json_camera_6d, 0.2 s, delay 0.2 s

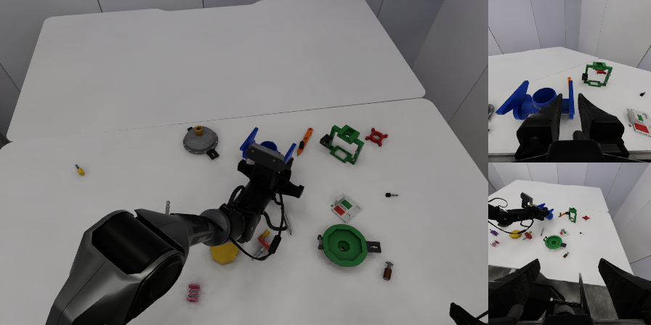R 328 182 444, -19 -30 94, 96 -23 12, 100. L 87 -4 765, 47 -51 72, 87 39 -29, 25. Camera 688, 0 -60 -80
{"right": {"position": [0.328, 0.182, 0.444], "rotation": [-0.180, -0.927, -0.330, 0.965, -0.232, 0.123], "gripper": 0.100}, "left": {"position": [0.087, -0.004, 0.765], "rotation": [0.133, -0.762, -0.634, 0.871, 0.395, -0.292], "gripper": 0.025}}

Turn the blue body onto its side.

{"right": {"position": [0.328, 0.182, 0.444], "rotation": [-0.180, -0.927, -0.330, 0.965, -0.232, 0.123], "gripper": 0.100}, "left": {"position": [0.093, -0.003, 0.778], "rotation": [0.133, -0.761, -0.635, 0.871, 0.395, -0.292], "gripper": 0.024}}
